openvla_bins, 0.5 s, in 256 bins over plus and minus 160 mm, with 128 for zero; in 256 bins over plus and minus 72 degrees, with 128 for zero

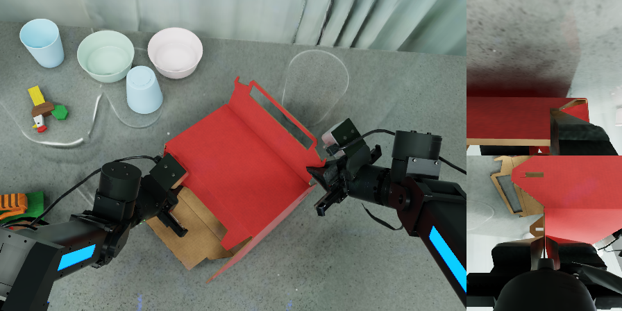R 139 25 758, -65 -17 74, -70 53 -49, 3. L -107 67 850, 50 -19 84, -68 -69 25, 0. Camera 853, 8 -40 -91

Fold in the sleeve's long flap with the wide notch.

127 128 128 128 128 128 0 132 145 65 126 129 137 0
